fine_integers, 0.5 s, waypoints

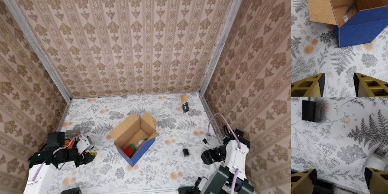R 151 -399 110, 15 16 -98, 28 -95 -12, 65. L 200 227 190, 38 -60 -70, -85 -53 0, 40. Camera -89 -35 896, 67 -4 -74, -7 -100 -1
15129,-39898,11016,-29615,-4056,-2525,6532,19978,22685,19013,22716,-12663,9473,3979

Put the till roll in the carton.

14012,-46631,8758,-31260,-216,-297,6503,19981,22691,18997,22722,-12661,9473,4000
